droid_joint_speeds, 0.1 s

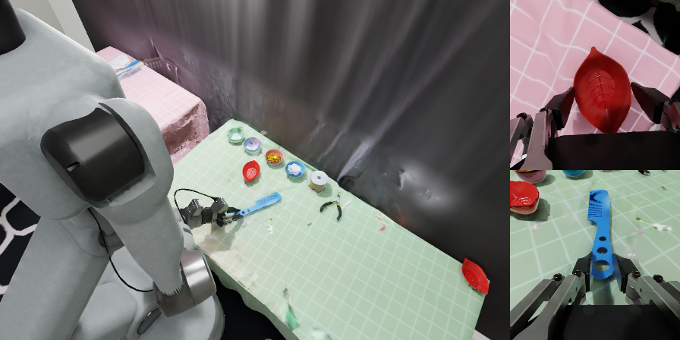R joints -66 78 -34 66 39 28 65, 326 -103 17, 75 -32 -58, -38 -92 1, 28. L joints 44 -30 24 -35 -16 -15 49, 286 627 35, 11 -17 -98, -84 -55 0, 71. Camera -78 -510 1009, 48 39 -78, 63 -78 0

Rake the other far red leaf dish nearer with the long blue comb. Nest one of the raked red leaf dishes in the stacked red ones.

[-0.03, -0.32, -0.04, 0.54, -0.12, -0.37, 0.23, 1.00, 0.39, 0.48, -0.15, -0.95, -0.42, 0.67, -0.22, 0.52]
